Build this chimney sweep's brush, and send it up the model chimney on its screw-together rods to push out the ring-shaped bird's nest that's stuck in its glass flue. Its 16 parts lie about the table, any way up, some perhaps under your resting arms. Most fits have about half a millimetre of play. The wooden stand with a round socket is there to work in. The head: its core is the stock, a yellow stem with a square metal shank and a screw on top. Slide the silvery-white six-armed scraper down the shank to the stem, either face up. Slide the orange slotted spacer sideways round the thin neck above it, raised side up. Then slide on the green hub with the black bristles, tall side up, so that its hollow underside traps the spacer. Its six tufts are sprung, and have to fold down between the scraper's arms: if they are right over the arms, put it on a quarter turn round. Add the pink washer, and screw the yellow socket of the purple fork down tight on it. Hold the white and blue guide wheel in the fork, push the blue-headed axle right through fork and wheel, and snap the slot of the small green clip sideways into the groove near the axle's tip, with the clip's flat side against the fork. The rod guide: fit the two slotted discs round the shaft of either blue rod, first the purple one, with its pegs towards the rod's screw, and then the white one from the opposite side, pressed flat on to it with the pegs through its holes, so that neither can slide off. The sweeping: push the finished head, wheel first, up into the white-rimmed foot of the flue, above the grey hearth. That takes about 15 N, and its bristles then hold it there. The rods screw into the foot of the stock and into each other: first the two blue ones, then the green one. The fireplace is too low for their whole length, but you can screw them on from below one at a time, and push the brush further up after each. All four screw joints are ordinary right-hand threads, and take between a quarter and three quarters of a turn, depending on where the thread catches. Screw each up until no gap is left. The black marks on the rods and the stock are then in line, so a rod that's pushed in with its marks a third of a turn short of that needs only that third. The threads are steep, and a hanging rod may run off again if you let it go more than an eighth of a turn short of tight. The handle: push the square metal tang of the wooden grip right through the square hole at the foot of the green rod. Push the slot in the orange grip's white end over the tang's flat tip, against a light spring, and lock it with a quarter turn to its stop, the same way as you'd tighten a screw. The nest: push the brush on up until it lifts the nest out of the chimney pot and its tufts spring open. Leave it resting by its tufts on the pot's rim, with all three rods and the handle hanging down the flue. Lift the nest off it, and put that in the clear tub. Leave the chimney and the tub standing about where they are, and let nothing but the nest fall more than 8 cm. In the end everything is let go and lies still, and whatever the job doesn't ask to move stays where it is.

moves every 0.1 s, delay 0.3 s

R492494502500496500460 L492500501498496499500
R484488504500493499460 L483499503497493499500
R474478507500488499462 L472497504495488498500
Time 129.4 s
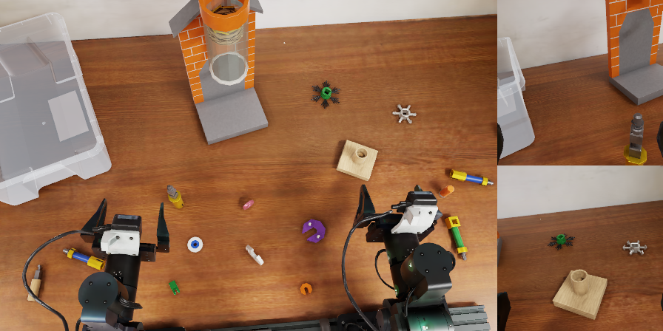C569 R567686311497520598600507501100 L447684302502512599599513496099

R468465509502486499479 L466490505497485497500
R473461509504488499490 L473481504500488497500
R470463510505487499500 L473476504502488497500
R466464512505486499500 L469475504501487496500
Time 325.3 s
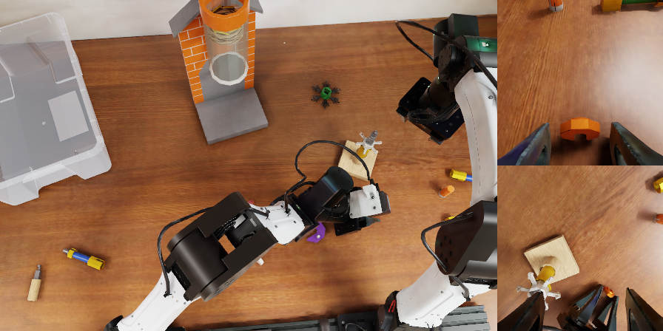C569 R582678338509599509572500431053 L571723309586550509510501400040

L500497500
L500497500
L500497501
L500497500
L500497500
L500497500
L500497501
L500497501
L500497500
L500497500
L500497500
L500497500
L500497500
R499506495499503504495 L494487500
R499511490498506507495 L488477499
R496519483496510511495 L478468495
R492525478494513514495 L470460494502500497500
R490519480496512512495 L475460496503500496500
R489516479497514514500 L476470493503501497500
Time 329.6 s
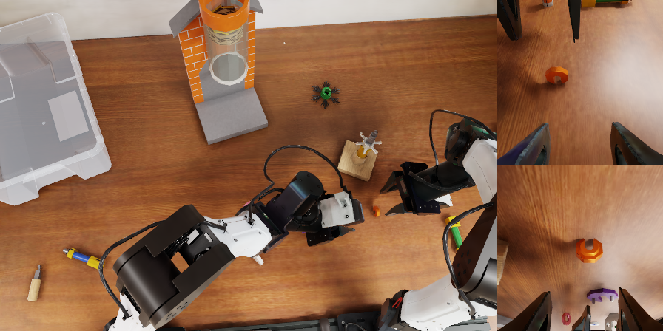C569 R573711310453588496512502401043 L554714301585552508510499400040

R493504493498502503500 L499492501
R493504493498502503500 L499492501
R493504493498502503500 L498494501
R493504493498502503500 L499497501
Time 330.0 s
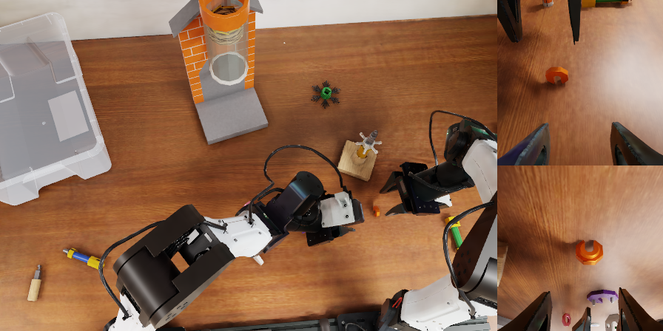C569 R573711310453588496512502401043 L554713302585552508510499400040

R493504494498502503500
R495502495498501503500
R497501498
R497501499
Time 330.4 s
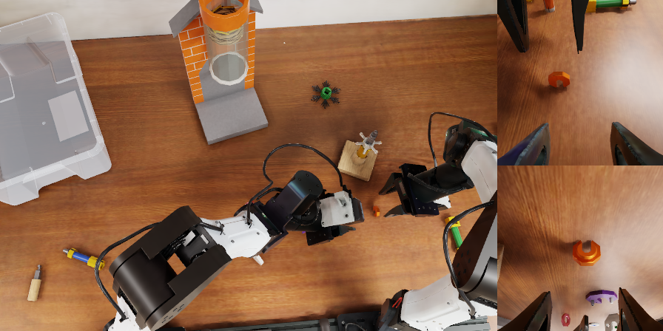C569 R572712309452588495511501401043 L554712302585551508510500400040

R498501499
R498501498
R498501499
R498501499
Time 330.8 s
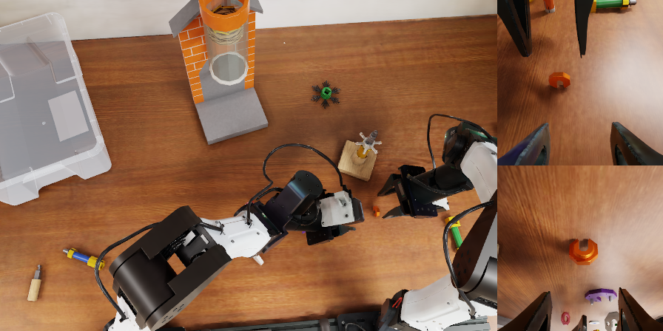C569 R572712309451587495511501401043 L554712302586551508510500400040

R498501499
R498501499
R498501499
R499501499
R499501498
R499501499
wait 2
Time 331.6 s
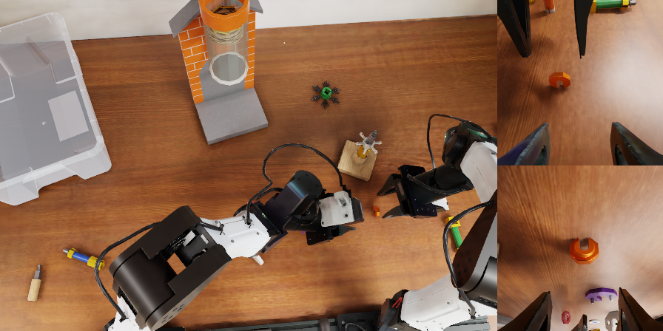C569 R571712309450587495511501401043 L554712302586551508510500400040

R501509499
R502516500500499500500
R502515499
R502513498
R503512499500498500500
R502512499
R502511498
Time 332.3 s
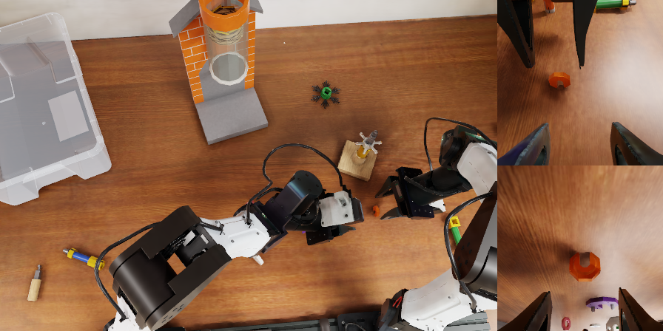C569 R572716309450587495510500401043 L554712302586551508510500400040

R502508498
R502508498
R502509498
R501510498
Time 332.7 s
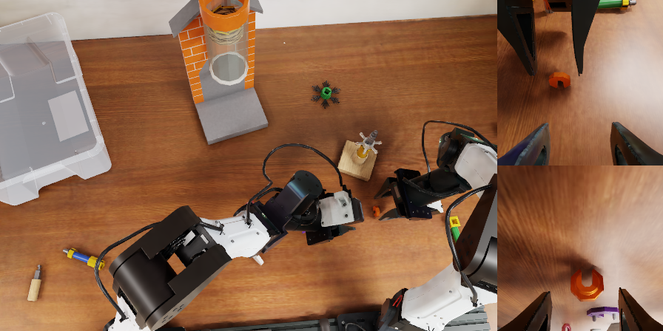C569 R572719310450586494511500401043 L554712302586551508510500400040

R501508498
R501505498
R501502498
R501502498
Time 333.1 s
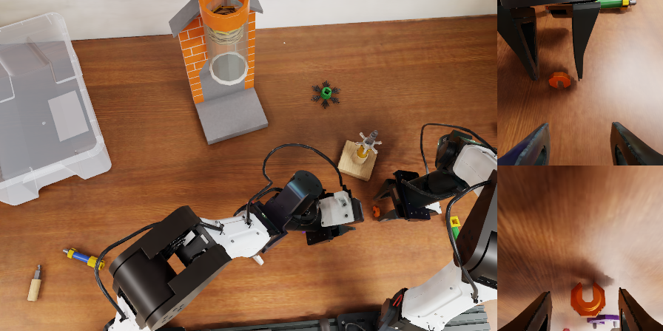C569 R572722310450586494511500401043 L554712302586551508510500400040

R501502498
R501502498
R501501499
R501501499
R501501499
R501501499
R501501499
R501501499
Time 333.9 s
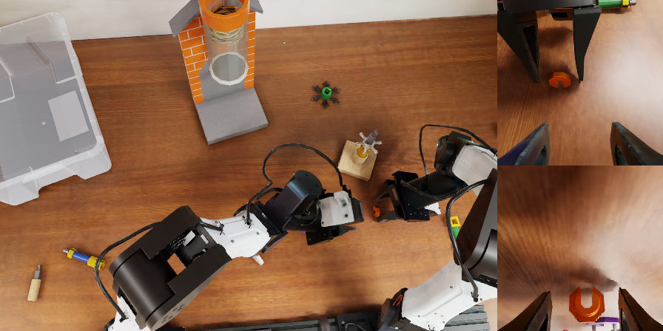C569 R572722309450586494511500401043 L554712302586551508510500400040

R501501499
hold
R502500499500499499471
R501500499499500499471
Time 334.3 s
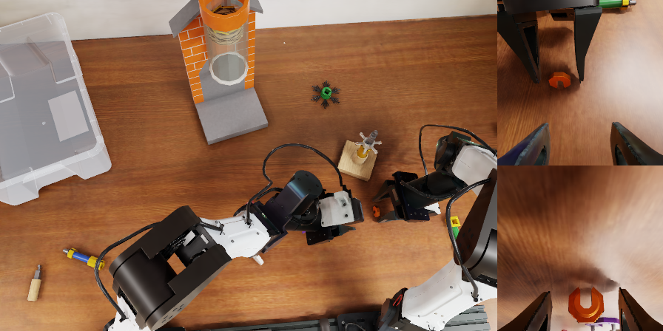C569 R572722309450586494512500401043 L554712302586551508510500400040

R501500500499500499487
R501500500499500499492
R501500500500500499492
R501500500500500499492
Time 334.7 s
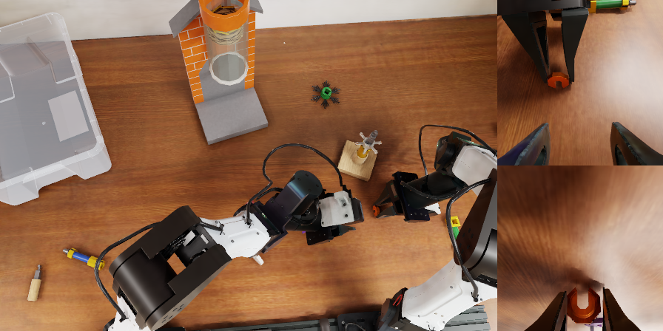C569 R572722309450586494513501401022 L554712302586551508510500400040

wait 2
R501487500500499500490 L500498504505501500520
R501474501501497500490 L501496509510501500520
R502468507508491501490 L502494516516502501510
R505464519518486501490 L502492521521502502500
R504469521522482502490 L503488527525501502500
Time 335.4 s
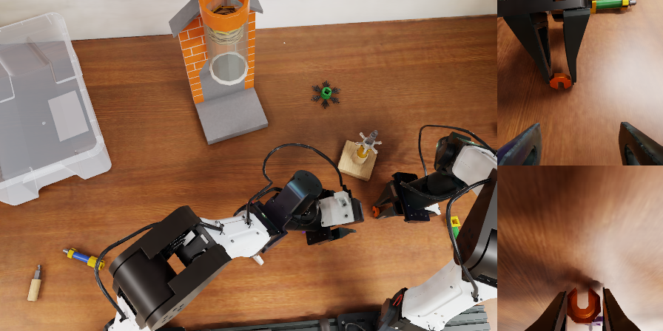C569 R571722308449585491513498401022 L554711302586550509509502400055

R501474520523480504490 L505484531528501502500
R500477520523480505490 L506481533529501503500
R499478520524479505490 L507479534530501503500
R499478521524479505490 L506479534530500504500
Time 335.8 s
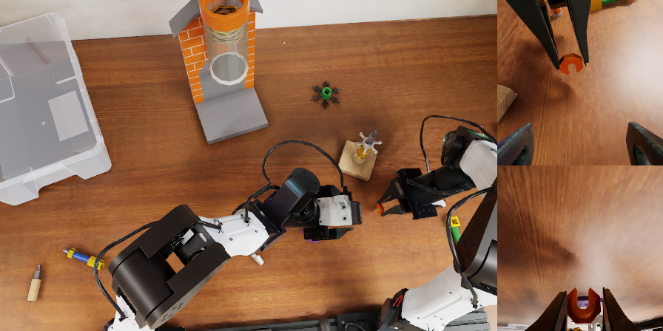C569 R572715309448585492526507404022 L553711306585550514505519402060

R498478520524479505490 L505479534530500504500
R499479520525480505490 L505478535530500505500
R499480519525480505490 L504478535529500505500
R498479519525480505490 L503478534529499506500
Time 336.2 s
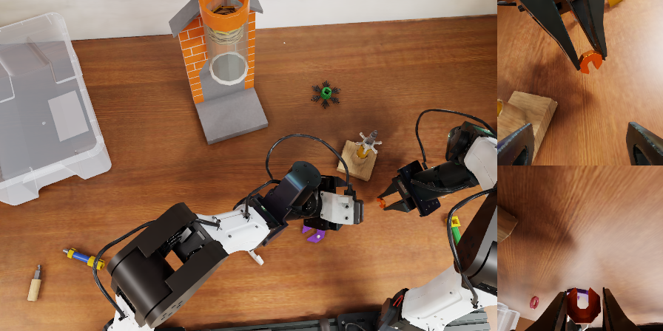C569 R572712312445583496544525414022 L553708313584548524501544410060

R498478520525479504490 L502479534529499507500
R498479520525480504490 L502479533528499508500
R499479519526480504490 L501478534528498508500
R499480518526480504490 L500478533528498509500
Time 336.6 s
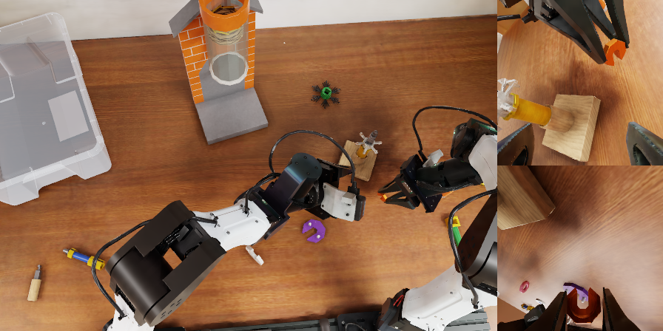C569 R572710315442581501558542431022 L553703320582545535496566425060

R499480519526480504490 L500479532528498510500
R498479519526480504490 L499478532527497510500
R498480519525481504490 L499478532526497510500
R498481518525481503490 L498481529523497509500
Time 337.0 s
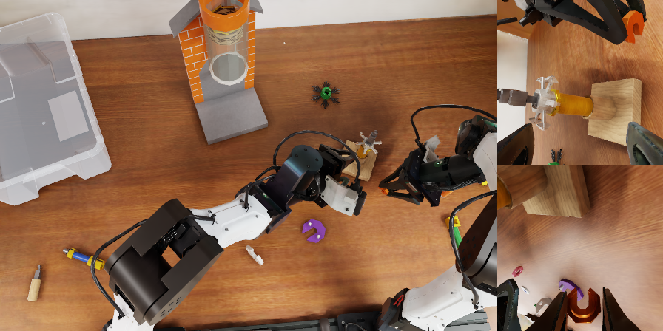C569 R572707318439579505569556454022 L553698327579541545488582445060

R499481518525481503490 L498482527521496508500
R499481517526481503490 L499486522517496507500
R499481518526482503490 L500488520514496506500
R499481517526482503490 L501490516509497504500
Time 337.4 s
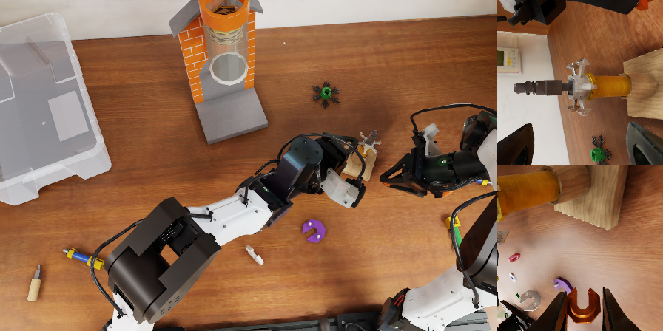C569 R572704321436576510574564481022 L552693334576537554480592465060

R499480518526482502490 L502492514506497502500
R499480518527482502490 L503494512504497501500
R499480517527483502490 L503495510503497500500
R499479517527483502490 L503495510502497500500
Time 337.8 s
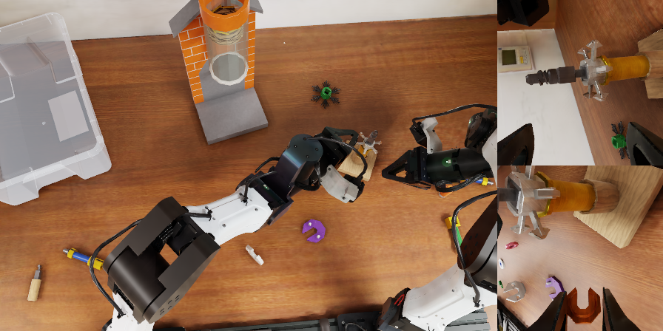C569 R572701324433573513574566509022 L551691337574535558475594476060

R499479517527483501490 L503496510501497500500
R499479517527484501490 L503495509501497499500
R499479516527484501490 L503496509501497499500
R500479516527484501490 L503496509501497500500
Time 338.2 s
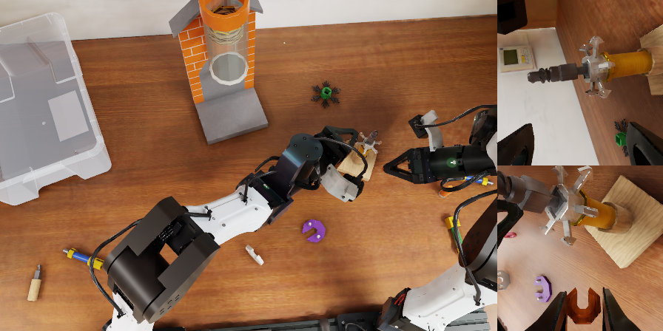C569 R572699327431570517571561536022 L551691337573534559474594478060

R500479516528484501490 L503496509501497500500
R500479516528485500490 L503496509501497500500
R500478516528485500490 L503496509501497499500
R500478516528485500490 L503496509501497499500
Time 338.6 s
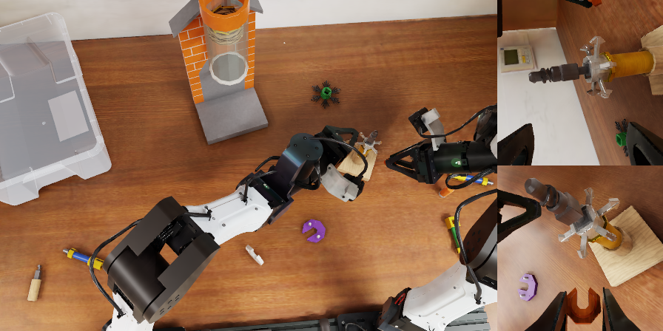C569 R572696329428566521563549560022 L551691337573534559474594478060

R500478516529485499490 L503496509501497499500
R499480516528486499490 L503497509501497499500
R499481516528487499490 L503497509
R498486516526489500490 L503496509501497500500
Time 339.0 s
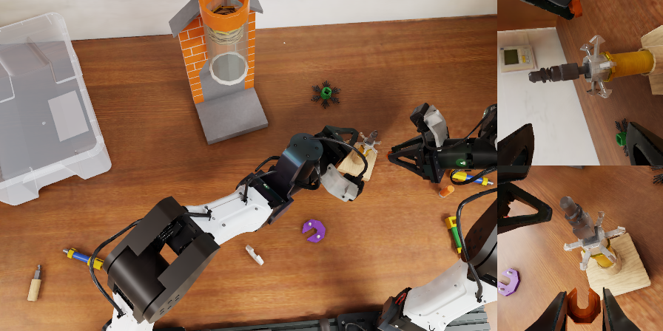C569 R573693332426563525553531579022 L551691337573534559474594478060

R497490516523490500490 L503496509501497500500
R497491513517493501490 L503496509501497499500
R495494509511496502490 L503496509
R494496509507498503490 L503496509
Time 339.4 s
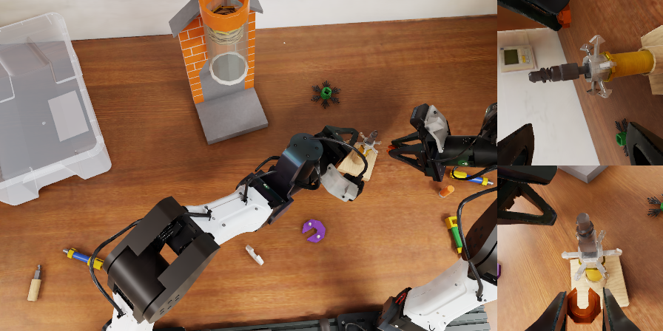C569 R573691334424559529542511590022 L551691337573534559474594478060

R492498507505499504490 L503497509
R490501505503499504490 L503497509
R490501503501499505490 L503499507
R490498502501499505490 L502501506
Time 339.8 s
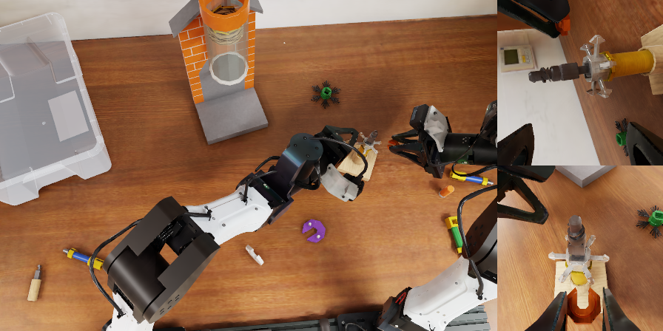C569 R573692336425557532539500592022 L551690337573534559474594478060

R490497502501499505490 L502501506
R490495503501499505490 L502501506
R490494503501499505490 L503501506
R491494503501499505490 L503501506
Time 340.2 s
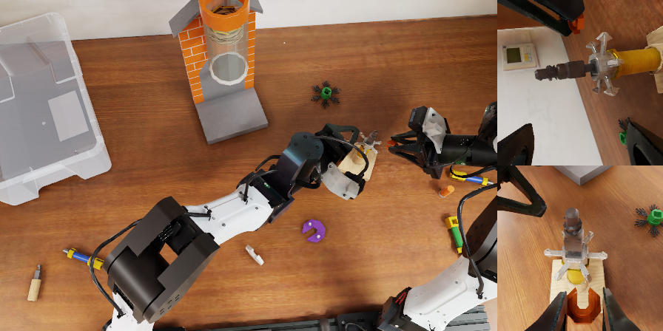C569 R573693337425557533539498592022 L551690338573533560474594479060

R491494503501499505490 L502503505
R491494503501499505490 L501505504
R491494503501499505490 L502505504
R491494503501499505490 L502505503
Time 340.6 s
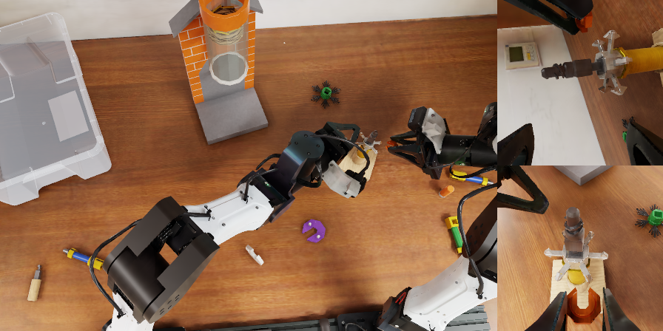C569 R573693337425557532539498592022 L551688339573532560475595479060

R493495503501500504490 L502505504
R496496502 L502505503
R498497501 L502505503
R499498501 L501506503
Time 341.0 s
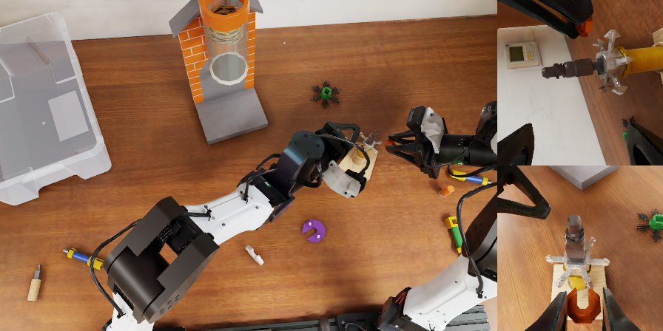C569 R572693337423555532538499593022 L551688339573532561475595480060

L502505503
L502506503
R497500501500500500490 L502506503
R494500501500499501490 L502505503
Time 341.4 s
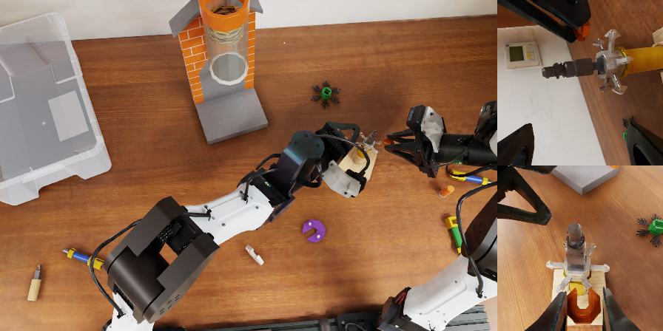C569 R571692337422554533538499593022 L551688339573532561475595480060

R492501501 L502506503
R491501501500499501490 L502506503
R491502500 L502506503
R491501500500499502490 L502505503
R494500499 L502505503
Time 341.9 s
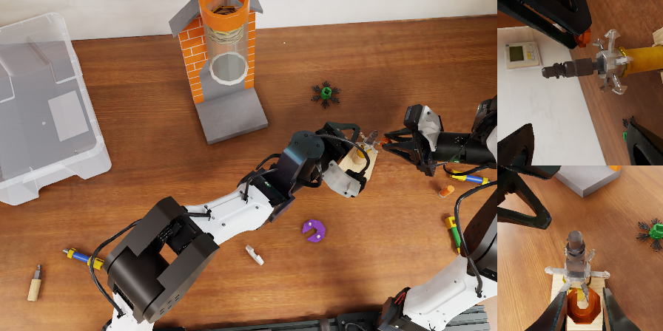C569 R570692338422553532536497593022 L551688339573532561475595480060

R497499499 L501505503
L501504502
L501504502
L501504502
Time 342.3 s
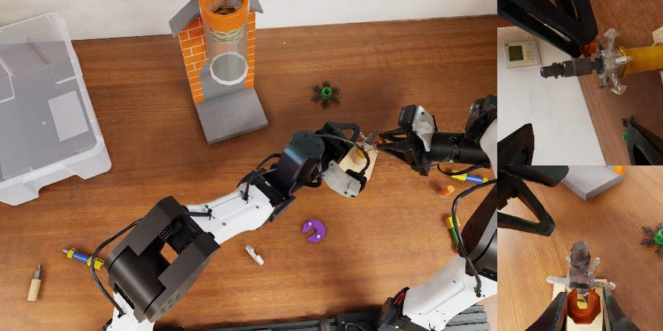C569 R567693338421552531535497594022 L551689339572532561475595479060

L501504502
L501504502
L501504502
L501502501
hold
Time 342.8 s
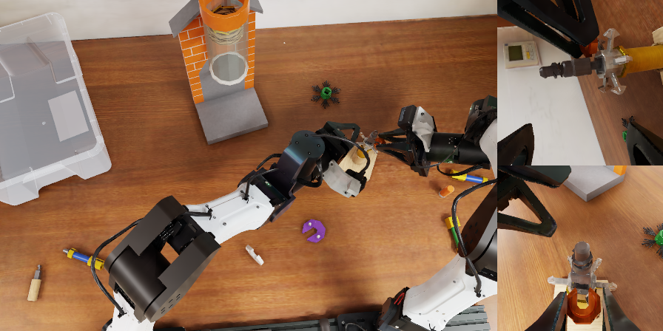C569 R567693338420552531535498594022 L551689339572533561475595479060

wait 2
R499499501
R497499502
R496499502
R495500502
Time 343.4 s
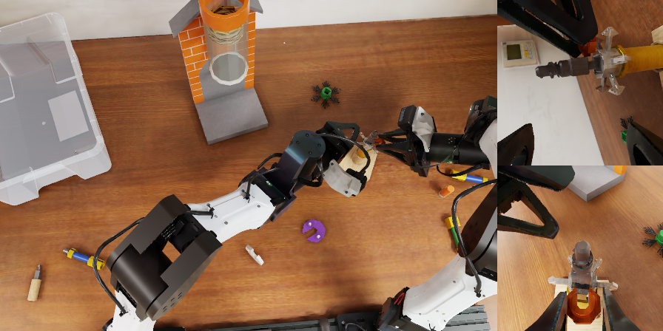C569 R567693338420552531535498593022 L551689339572533561475594479060

R497499501
R498498500
R500498499
R500498500
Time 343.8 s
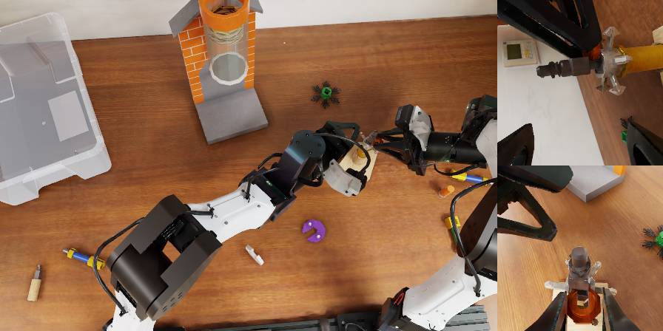C569 R566694339420552531535498594022 L551689340572533561475594479060

hold
R500498500
R500498500
R500498500
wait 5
R500498499
R499498499
hold
hold
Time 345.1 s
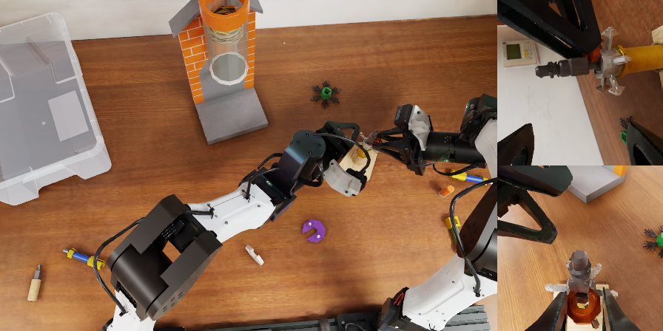C569 R566694339420552531535498593022 L551689340572533561475594478060

hold
hold
R500502498
R499503498
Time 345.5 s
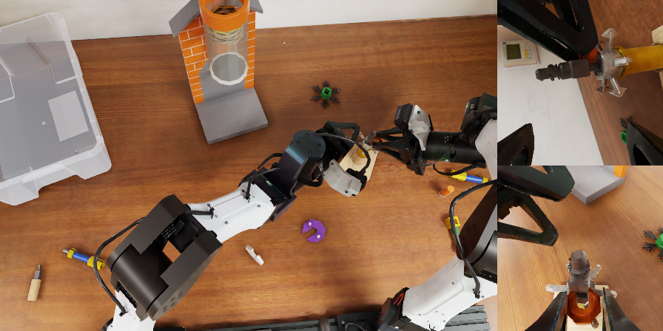C569 R565693339420552531535498593022 L551689340572533561475594478060

R499503498
hold
hold
hold
hold
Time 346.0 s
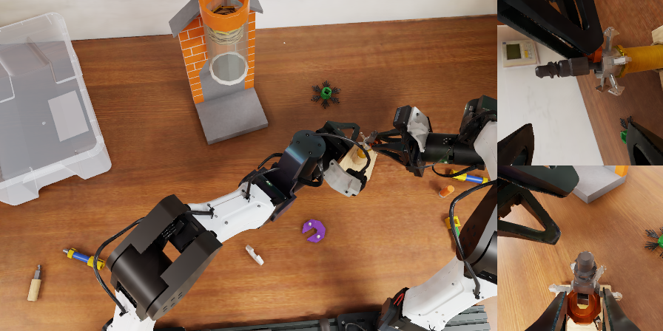C569 R565694338420552531535498593022 L551689340572533561475594478060

R499500501
R497500501
R496500501
R496500501
R496501501
R496501502
